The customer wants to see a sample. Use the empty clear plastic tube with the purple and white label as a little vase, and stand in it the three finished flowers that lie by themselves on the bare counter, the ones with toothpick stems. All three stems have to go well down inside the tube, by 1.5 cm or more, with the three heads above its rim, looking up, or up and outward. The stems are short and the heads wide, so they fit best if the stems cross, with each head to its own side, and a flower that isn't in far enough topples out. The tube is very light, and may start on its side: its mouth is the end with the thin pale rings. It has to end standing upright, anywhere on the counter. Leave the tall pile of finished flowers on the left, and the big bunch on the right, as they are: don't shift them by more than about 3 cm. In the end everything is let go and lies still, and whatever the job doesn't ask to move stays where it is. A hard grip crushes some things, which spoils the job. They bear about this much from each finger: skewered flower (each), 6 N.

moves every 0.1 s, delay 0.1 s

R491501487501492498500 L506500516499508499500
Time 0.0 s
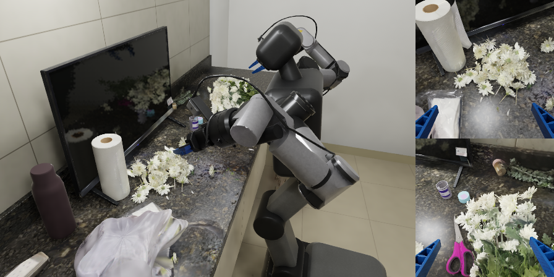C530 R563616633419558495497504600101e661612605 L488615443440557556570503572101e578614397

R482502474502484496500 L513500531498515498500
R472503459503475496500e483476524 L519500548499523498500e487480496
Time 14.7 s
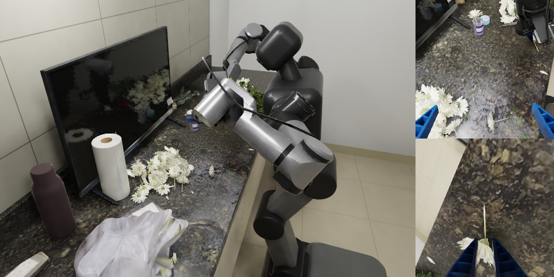C530 R548671569541591511412543478016e554570601 L505615484491557581599500511101e560600396

R507517502499502497500
R505512501
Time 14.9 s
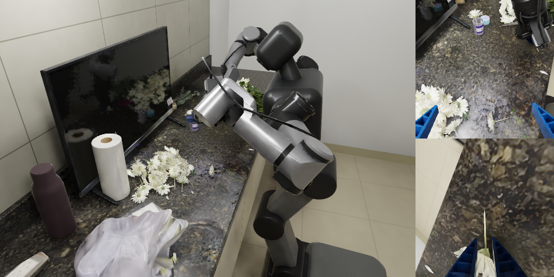C530 R550675569543590509413544479016e553573602 L505615484491557581599500511101e560600396

R503506500
R503504501
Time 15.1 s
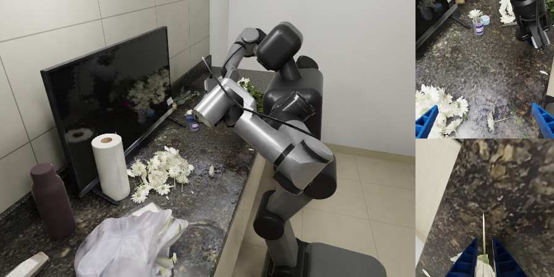C530 R550676569544590509413545479016e553574602 L505615484491557581599500511101e560600396

R501502500500500500489
R501501500500500500489
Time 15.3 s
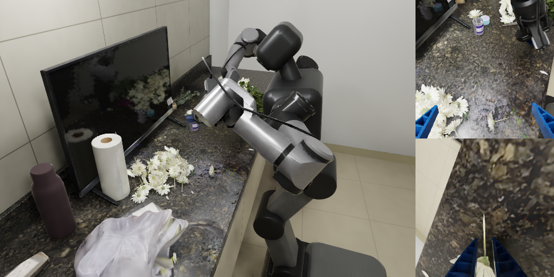C530 R551677569544590509413545479010e553574602 L505615484491557581599500511101e560600396

R500500500500500500495
hold
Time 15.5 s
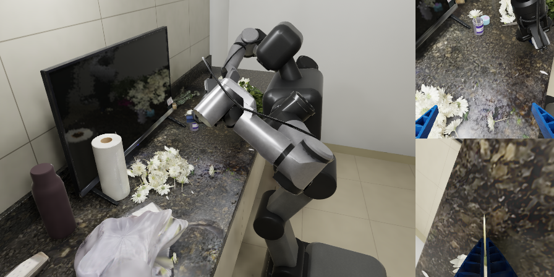C530 R551677569544589509413545479002e553574602 L505615484491557581599500511101e560600396

hold
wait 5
R500500500500501500515
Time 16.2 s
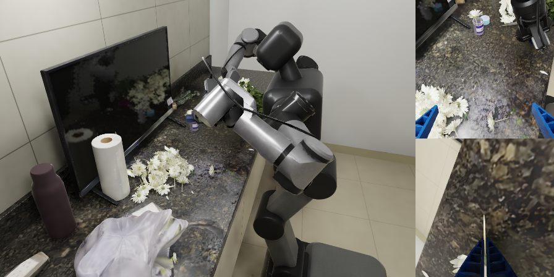C530 R551677569544589509413545479002e553574602 L505615484491557581599500511101e560600396

R500501500500501500515
R500501500500500500509
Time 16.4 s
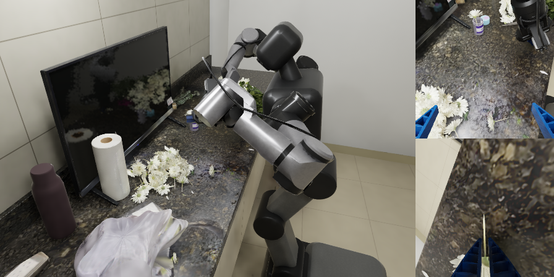C530 R551677569544589509413545479015e553574602 L505615484491557581599500511101e560600396

hold
hold
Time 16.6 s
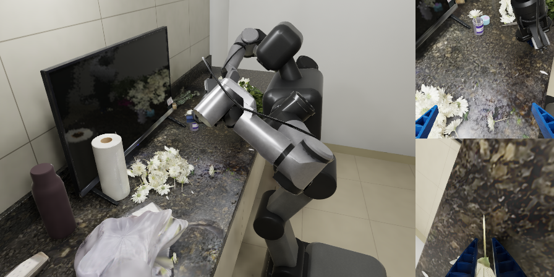C530 R551677569544589509413545479016e553574602 L505615484491557581599500511101e560600396

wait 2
R500500500500500500489
R500500500500500500489
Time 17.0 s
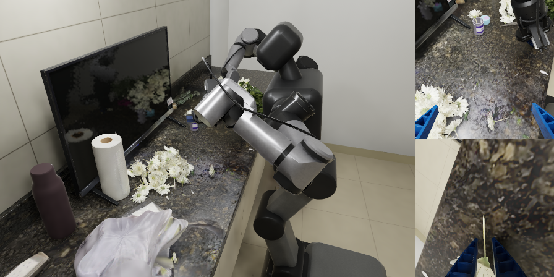C530 R551677569544590509413545479010e553574602 L505615484491557581599500511101e560600396

hold
hold
